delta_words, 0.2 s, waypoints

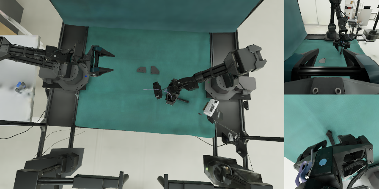R 182 1021 212, 1 100 -1, 31 0 95, 41. L -150 769 323, 100 6 -7, -7 -1 -100, 65. Camera 1048, 0 98 21, 100 0 0

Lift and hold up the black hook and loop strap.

R left 1 down 6 near 2 tipaway 0 close 2 L right 0 tipaway 0
